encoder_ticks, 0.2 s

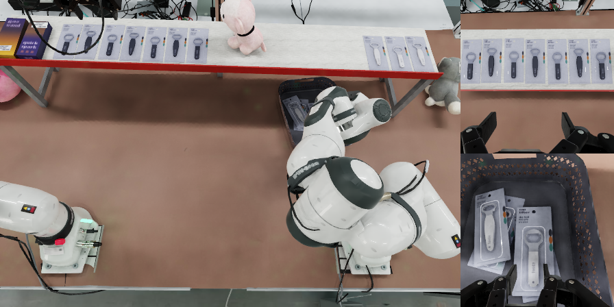R joints -68 -58 101 -158 115 133 -70, 417 -440 53, 41 11 -91, 18 -98 -4, 40. L joints -13 -18 -14 -105 2 100 -24, 461 310 520, 24 0 -97, -2 -100 0, 88. Camera -165 -25 1075, 40 -2 -92, 0 -100 2
1277,1389,3192,249,3361,3564,1255,40,1906,1841,1888,849,2073,3187,1770,88

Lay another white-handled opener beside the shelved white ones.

1238,1366,3249,282,3383,3579,1261,40,1906,1841,1888,849,2073,3187,1770,89
